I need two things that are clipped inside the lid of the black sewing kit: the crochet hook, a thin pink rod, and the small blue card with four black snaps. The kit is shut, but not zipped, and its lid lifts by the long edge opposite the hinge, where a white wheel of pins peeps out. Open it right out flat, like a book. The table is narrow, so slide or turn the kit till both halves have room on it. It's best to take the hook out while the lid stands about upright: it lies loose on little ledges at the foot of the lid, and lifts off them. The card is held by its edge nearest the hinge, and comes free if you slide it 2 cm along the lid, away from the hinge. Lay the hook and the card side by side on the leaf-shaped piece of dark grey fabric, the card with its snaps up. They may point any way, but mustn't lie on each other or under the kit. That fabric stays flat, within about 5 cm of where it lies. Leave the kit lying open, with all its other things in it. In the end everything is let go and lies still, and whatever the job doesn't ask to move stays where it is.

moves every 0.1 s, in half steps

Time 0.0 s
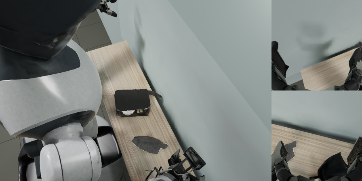C562 R556689269566555552561502421121e440681236 L483655455596527503502504400121e391677394

R485510521502500512494 L503520478502512504494
R469518541505500524494 L504542454504524506494
R471512545505496520500 L505546456502522508500e456478503
R473512545503496520494 L503546458502522508493e438464514
R468518547503498524495 L502554450504526512493
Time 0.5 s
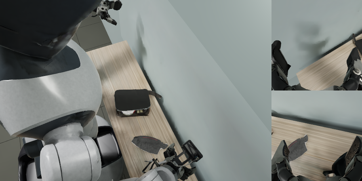C562 R549694277554565554560516421113e443682236 L484662445594530487483508402112e382671396

R471512545505498520500e517492467 L501554456502522512500e407412543
R471512545505498520493e521488457 L498556452502524512493
R463520545501496524494 L498562446504526514494
R469516543503496522500 L498556452502524512500
R471514545505496520494e533492469 L501550454502524510493e484436549
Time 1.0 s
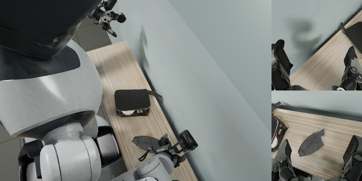C562 R542698287541572556556529422106e447682232 L485673434588537470464510407105e367653407

R468518549505498524494e539488459 L500556450504526512493
R469520537501496522500 L499550454504522510495
R471518541503496522494 L501546456502522508493e511464540
R468520547505498524494e539496483 L502550450504526510494e520462547
R471516543505498522500e539488471 L501548456504522510500
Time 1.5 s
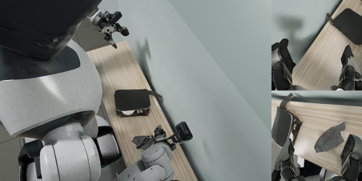C562 R534703299523576561548546425096e456681227 L486686421575546453443510419093e370642419

R471520537501496522493 L503544456502522508493
R467520545503496524494 L504548452504526508493e536470549
R471514543505498520500e536496491 L505540458504524508495e536458553
R471514543505498522494e540492487 L499544456504524510493
R467522541501496524495 L502550452506526508494
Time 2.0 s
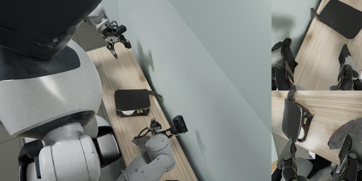C562 R527708310506578563538557427087e465680225 L487697409560552440426508433083e378637429

R471518539503498522500 L505542458504522506500e551470544
R469516543505498522493e530500503 L507538458504522506493e555480540
R466518547505498526494e536496501 L498550452506528510493
R473520535501498520500 L505540458504522508495
R475520539503498516495 L513536458502520504493e540538503
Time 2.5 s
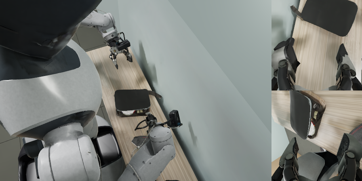C562 R519713320490575565527565429079e472681228 L488708397543558431413505450074e389640434

R470522547505498518495e522504513 L510542454504522504494e552522512
R473518539502500514500e526496501 L507534462502518504500
R483524529498498506500 L507528468502510502500
R483524533500498504500 L505530470502506502500
R481522533 L501528470500506502500e524508503
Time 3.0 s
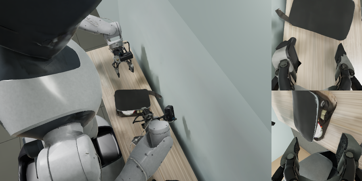C562 R514718329483573566521568430075e475682231 L489717388533561428408504461070e397646434

R487512520e512496500 L501516484e522492511
R491510516e516494495 L500512490
R494514512 L502512490
R492512514 L502514488
R492510512 L500512490e514488510
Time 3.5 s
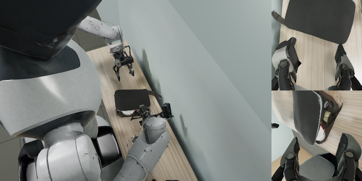C562 R512721333483573566521569430075e476682232 L489720384533560427408504462070e400646435

R494508512 L500510492e516482513
R494508510 L498508496
R494506510e508498500 L500506494
R494506510e508498500 L502508494
R496506506 L500508494e512492508
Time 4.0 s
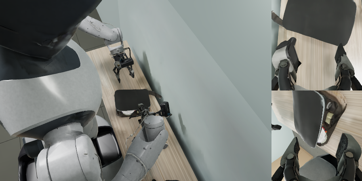C562 R510723336482573566521569431075e477682233 L489722382532560427408504462070e402644436

R498504504 L500506496e510490508
hold
hold
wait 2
R502514506 L500520500504500502500
R502526510 L502538498508500504500
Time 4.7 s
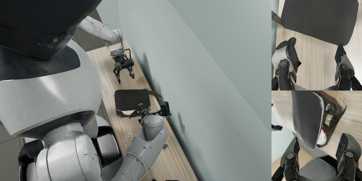C562 R511725337483573566521568430075e477683234 L489725382532563429408504462070e404644437

R500530512 L502546492508500504500
R502530514 L504544492508500504500
R502530514 L502546492508500504500e522514495
R502530514 L504544490508500504500e524512497
R501524516500498502500 L502538490508502504500
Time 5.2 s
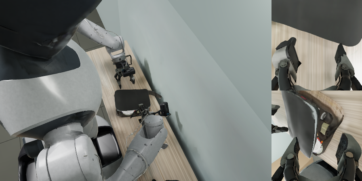C562 R511733340482573566521568430075e477684238 L490737381529569434407503462070e408649435

R501518516 L504528486
R501508518 L501514484502498500500
R501502518 L497504480
R503498516502496500500 L487498476498494500500
R506498514500494500500 L481500481498488500500
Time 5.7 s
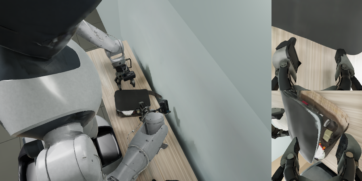C562 R512734343481573566522569431075e478685241 L490739377531570436409504460070e408650434

R506500514500492500500 L471502483500486502500e478482507
R507498516500492500500 L469500481500486502500e478480507
R505498516500492500500 L467500477498488502500
R505498518502492500500 L467502477498488502500
R504488500514494506500 L480502487498506502500
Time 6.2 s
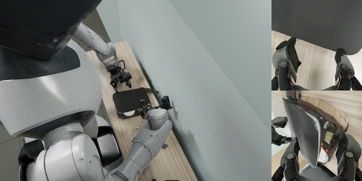C562 R514734347477573565527569432075e483685246 L486739374540570441415505447070e402646435

R503478484522498509500 L488504494498522502500
R507488476514502508500 L506502506502514498500
R503488482514502508500 L508500504502514498500
R502480490518500509500 L502500500500518500500
R504486488516502507500 L508498504500516500500
